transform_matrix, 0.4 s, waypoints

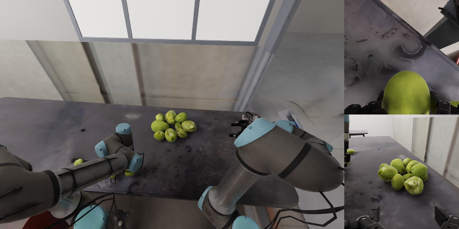R 531 -352 191, 29 83 -47, 95 -32 1, 87. L 302 261 42, -25 3 -97, -59 78 18, 70. Camera -102 -17 949, 70 4 -71, 6 -100 1
right matrix: 0.148 0.946 0.288 0.531 0.449 -0.324 0.833 -0.352 0.881 0.005 -0.473 0.191; gripper: 0.087
left matrix: -0.765 -0.594 -0.250 0.302 -0.619 0.785 0.028 0.261 0.179 0.176 -0.968 0.042; gripper: 0.070

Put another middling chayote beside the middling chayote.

right matrix: 0.148 0.946 0.288 0.532 0.449 -0.324 0.833 -0.352 0.881 0.006 -0.473 0.191
left matrix: -0.765 -0.594 -0.247 0.303 -0.618 0.785 0.027 0.260 0.178 0.174 -0.969 0.045; gripper: 0.029
